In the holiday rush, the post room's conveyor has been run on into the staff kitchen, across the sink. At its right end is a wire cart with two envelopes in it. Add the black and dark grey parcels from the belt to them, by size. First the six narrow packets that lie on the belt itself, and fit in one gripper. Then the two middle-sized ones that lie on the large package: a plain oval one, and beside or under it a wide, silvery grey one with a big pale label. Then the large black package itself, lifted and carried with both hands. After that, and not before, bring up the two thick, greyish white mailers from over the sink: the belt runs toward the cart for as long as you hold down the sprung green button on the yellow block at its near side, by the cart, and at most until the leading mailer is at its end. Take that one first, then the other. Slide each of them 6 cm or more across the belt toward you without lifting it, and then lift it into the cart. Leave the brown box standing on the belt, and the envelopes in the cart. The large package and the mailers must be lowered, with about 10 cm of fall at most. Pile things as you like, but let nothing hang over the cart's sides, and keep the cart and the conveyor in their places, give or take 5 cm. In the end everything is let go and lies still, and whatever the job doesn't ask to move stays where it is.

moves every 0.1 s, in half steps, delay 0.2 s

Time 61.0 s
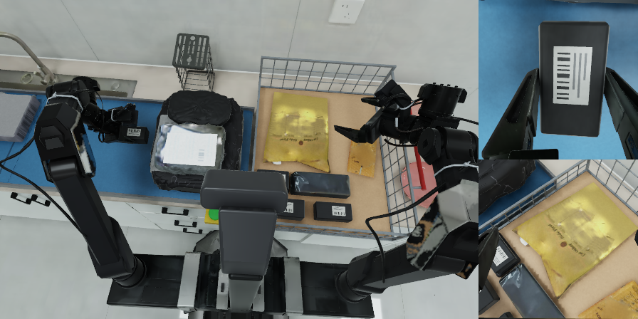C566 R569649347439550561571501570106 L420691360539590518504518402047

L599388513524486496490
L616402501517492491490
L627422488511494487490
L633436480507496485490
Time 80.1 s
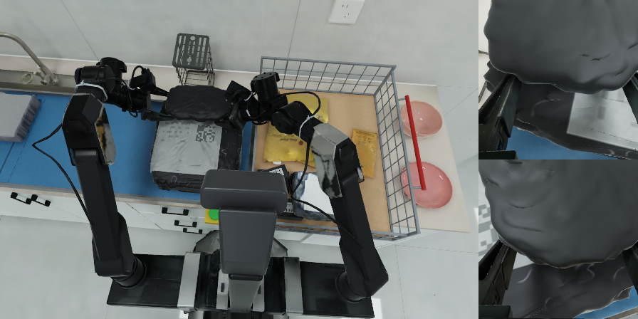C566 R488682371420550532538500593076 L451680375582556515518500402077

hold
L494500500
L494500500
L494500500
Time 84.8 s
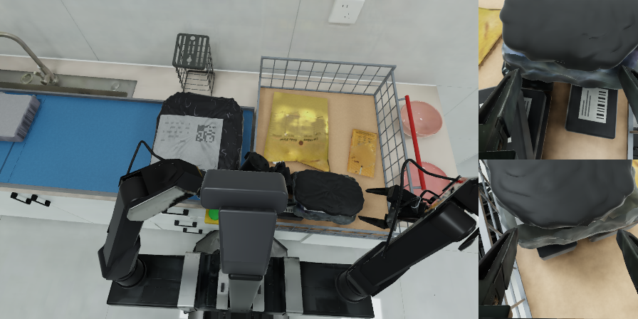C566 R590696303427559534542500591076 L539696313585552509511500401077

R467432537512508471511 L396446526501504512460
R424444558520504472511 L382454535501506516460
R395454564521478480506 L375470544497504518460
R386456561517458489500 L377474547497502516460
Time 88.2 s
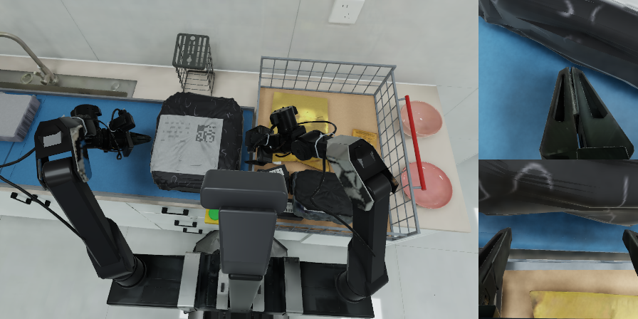C566 R506705352431567525507471596086 L430702358573561532540501408000

R449476492507488514500 L545494483497510490500
R439462489511486519500 L553488482497514486500
R429448487514482523500 L561482479497516482500
R429426489516482525500 L559464479499516482500
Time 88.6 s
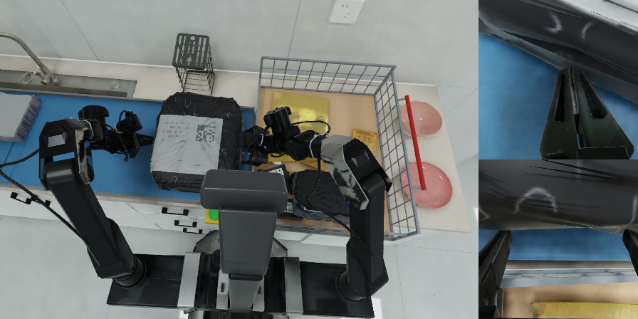C566 R504706353432569526508472596086 L433704358572561533541501409000

R429402491518484527500 L559444481501516482500
R431388489516484525500 L559426481501516482500
R433374489518484525500 L559412481503516482500
R433376491520482527500 L559418483505516482500
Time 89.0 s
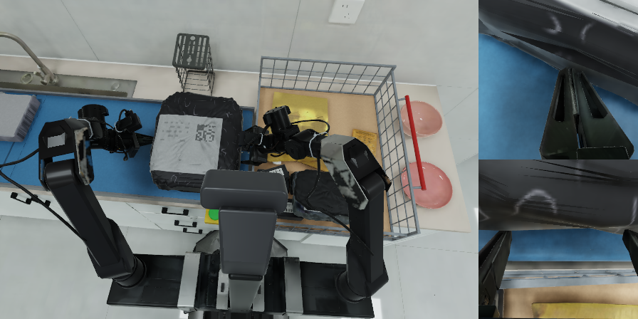C566 R504705352432569524508473596086 L433702358571563532541500409000

R433388489520482527500 L559430481504516480500
R433408487518482527500 L559450481502516480500
R433418485518482527500 L559462481500516480500
R433424485518482527500 L557468482500516480500
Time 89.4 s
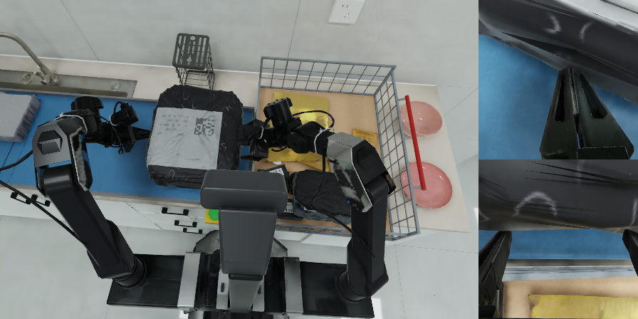C566 R504698353432569525508473596086 L433693358571562533541502409000

R433424485518482527500 L559468479500516480500
R433424485518482527500 L559470479498516480500
R433424485518482527500 L559468479500516480500
R433424485518482527500 L559468479500516480500
R433424485518482527500 L559470479500516480500
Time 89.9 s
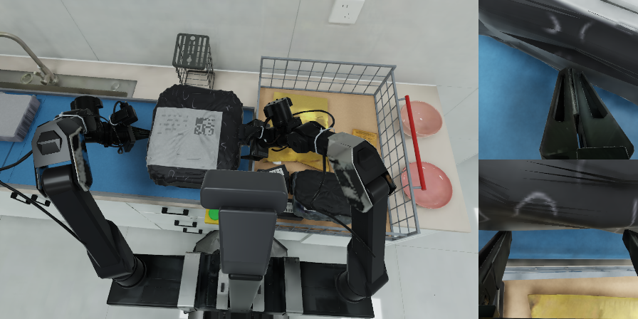C566 R504697353432569525508473596086 L433693358571562533541501409000

R453420484516482527500 L572462476502516480500
R470418480516482525500 L588454475505516482500
R504406480516482525500 L620438469505520482500
R526398478516482523500 L640430465505522482500
R544390475515486519500 L656418464508524479500
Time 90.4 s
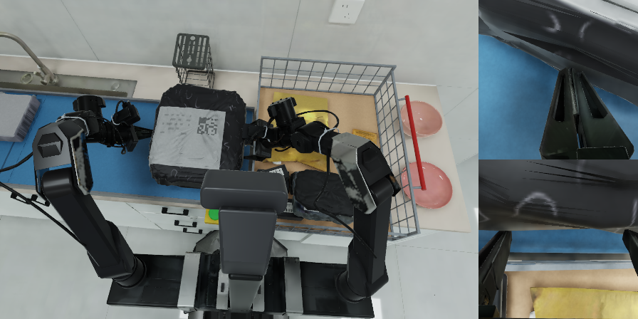C566 R508696352432569525508474596086 L437691358571562534542502409000

R550388476517488517500 L662412464508524479500
R553388484517490515500 L664406469510526479500
R555390490515492515500 L665402475512526477500
R549400516515492513500 L665406502514526477500
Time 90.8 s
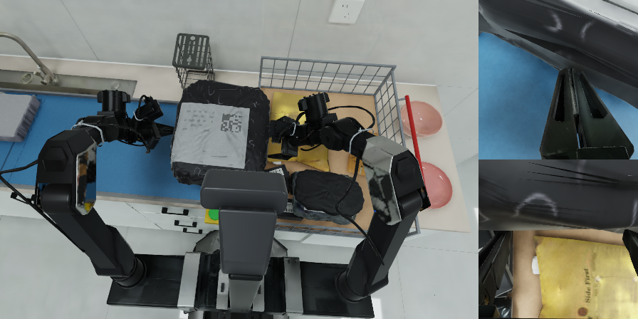C566 R527687349435571525510474596086 L456683356572561533543499410000

R545410539515492513500 L664410520514528477500
R531434566515492513500 L658430544512528475500
R518456581513492511500 L651448555510526477500
R514480581511490511500 L654468550510526477500
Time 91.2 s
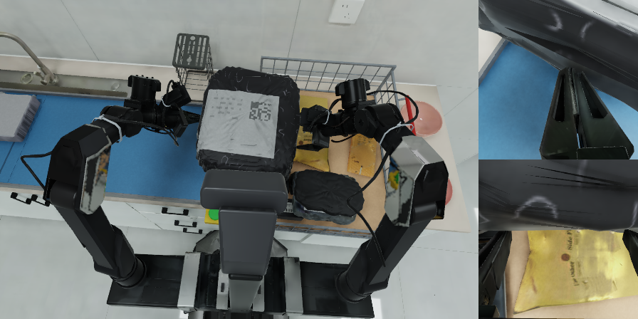C566 R546677353440574529513473595086 L476675363574558534542500409000

R518496575511488513500 L663476538510526479500
R528510554509486515500 L677484509510528479500
R533520538509486517500 L685488486510528479500
R535528517507484517500 L690494462510530479500
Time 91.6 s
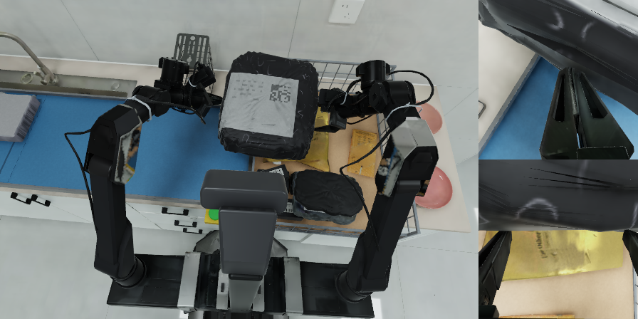C566 R561680368444576532516472595086 L491680381575556535542499409000

R537530509507486517500 L691494449512530477500
R530536504507486517500 L686498440512528477500
R522542502507486519500 L682498434512528477500
R498538500507486519500 L659492434512528477500
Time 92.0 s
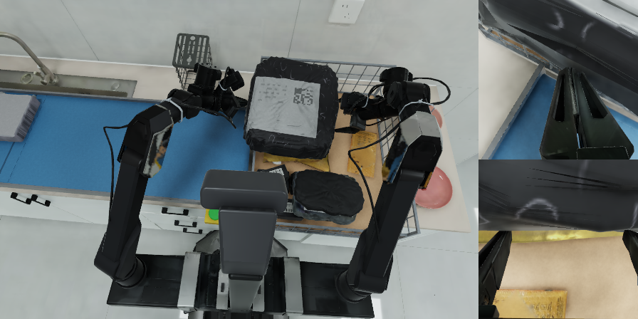C566 R582693372444576532516472595086 L512693385575556534542499409000

R478534502506486520500 L639486433512530477500
R454520501505486518500 L615478433510528477500
R442512502505486518500 L603472432510528479500
R438500499503486518500 L593472429507528481500
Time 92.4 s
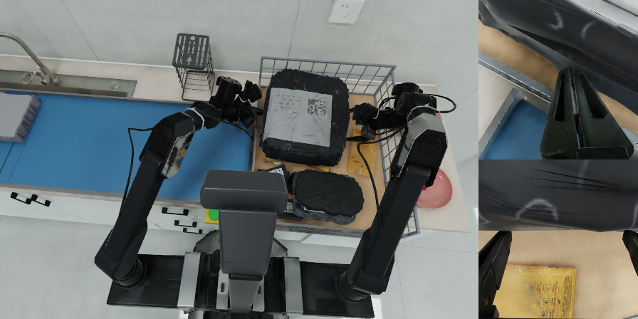C566 R592705372444576532516473595086 L521705385575557534542499409000

R435498495501486516500 L588486423499526486500
R458500495499490510500 L564490445499518492500
R482502495498494504500 L540490469500510494500
R506502494498498502500 L513492485502506496500
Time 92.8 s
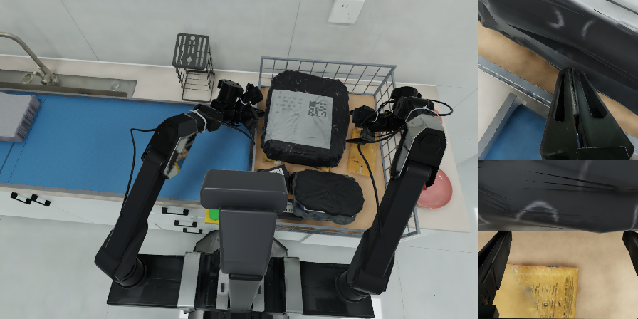C566 R593708373444576533517471594086 L522707386576555535542500409000

R531504492498502500500 L486496499502502500500
R527502492 L490496499
R516502499 L496496498
R506498500
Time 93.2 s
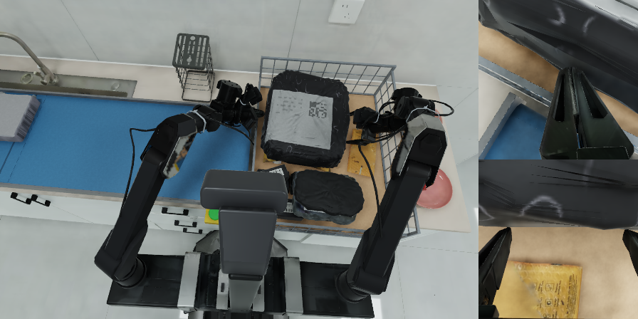C566 R594709371444576532516473595086 L522706385577554535541500409000

hold
hold
R512480493 L485484493
R519460489 L473470488
R520428476498504498500 L451446486496488502540
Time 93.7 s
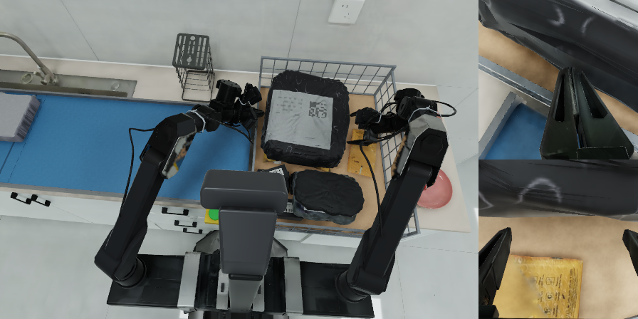C566 R595709371444576531516473595086 L522706385577554534541500409000

R513406465496508496500 L433434487494478504540
R478396450493514492460 L438450499493464509540
R447398438489520491460 L449474512491452511530
R410420429487516493460 L459498515489450509516
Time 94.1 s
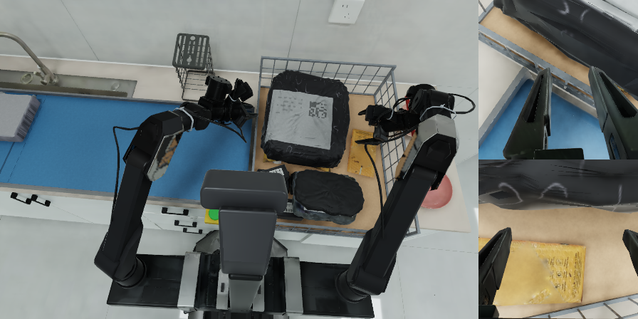C566 R597697365445578530520477595080 L512696383571557541550499414037

R390442430489512493460 L465506511489450509506
R379466433490506495460 L461502513490450507500
R375480435492500497475 L459496513494450502500
R373492439492494499495 L455496515498448502500
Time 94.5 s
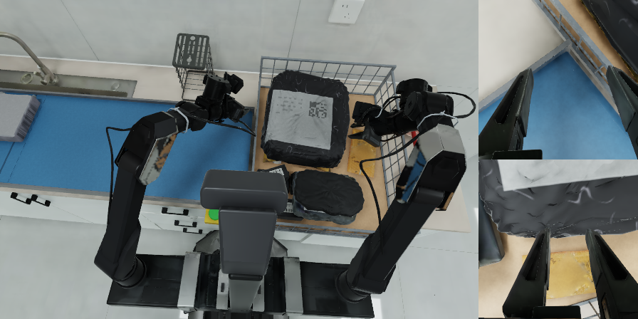C566 R581684353454584529533486593016 L502695387548565559579498439059

R373500441494492498500 L457500515498448504500
R373510441494492500500 L465504511498456502500
R373514439494490502500 L473500510502462502500
R377522439494490502500 L481504507502472502500
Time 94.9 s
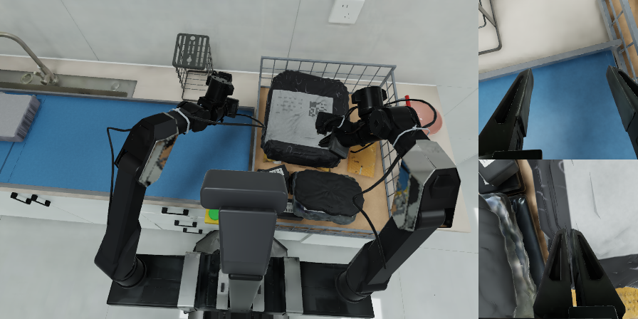C566 R557683342455586523533492594000 L491695391521567571596499473059

R379526439494492502500 L490504505500482500500
R381534437494494504500 L496504500500490500500
R383538435494496504500
R387544432494500504500 L504500500
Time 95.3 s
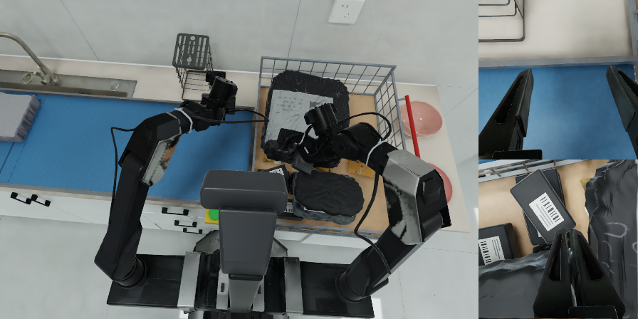C566 R533687332453586518530497595000 L487695392507567574600499491059

R387548432494500504500
R387550432496502502500
R387550432498506502500
R390558430502506504500
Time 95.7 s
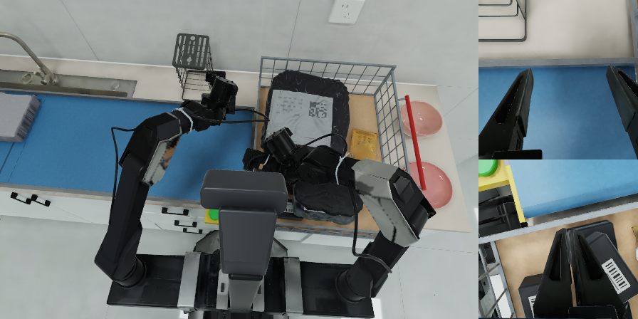C566 R510695320450585517533501594000 L487695392506566575600499492059

R395564432504506504500
R417574440502506502500
R432580451502504502500
R459566467
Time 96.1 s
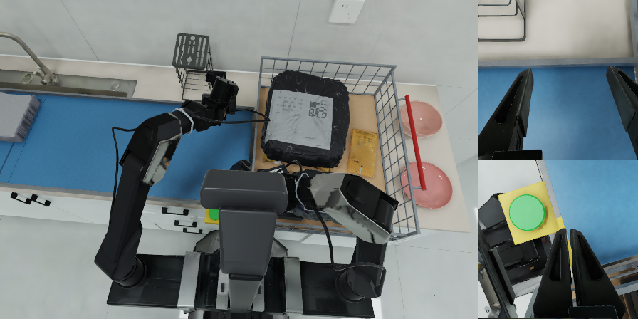C566 R489705309448582522540501592000 L487695392506566575600499492059

R476548476500502500500
R493536488500502498500
R501534492
R513544489497500490500
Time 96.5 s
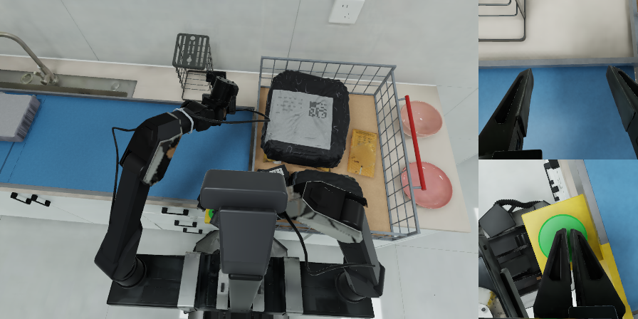C566 R482717303448582524542500591000 L487695392506566575600499492059

R527558484493500483500
R535568479492498479500
R538576475490496475500
R538568473490496475500
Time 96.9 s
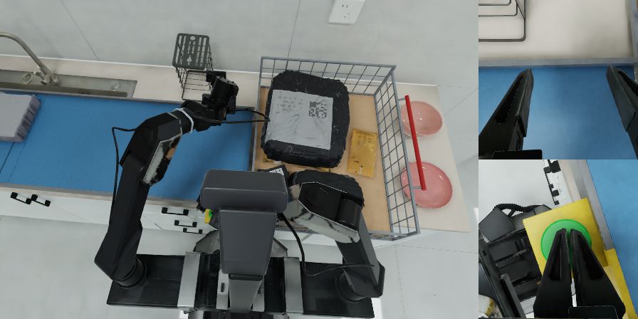C566 R481718303447581525542500591000 L487695392506566575600499492059

R538562475490496477500
R538562475490496477500
R538562475490496477500
R538562475490496477500
